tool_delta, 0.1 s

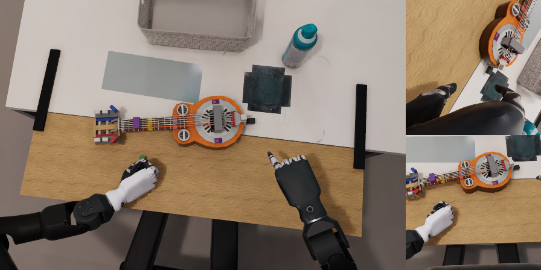R 180 878 103, -26 86 44, -44 -51 74, 57, tips -17 85 170, -16 161 178, -33 104 137, -39 104 115, -53 104 115. L -169 1016 124, -16 75 64, 98 18 4, 14, tips 42 112 146, 41 156 144, 50 116 106, 63 116 91, 86 113 82. Camera 1038, 0 98 20, 100 0 0

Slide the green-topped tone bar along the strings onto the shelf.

R500500500500500500504t500500500i500499500 L496502503499500500486t500500500i500500500l500500500
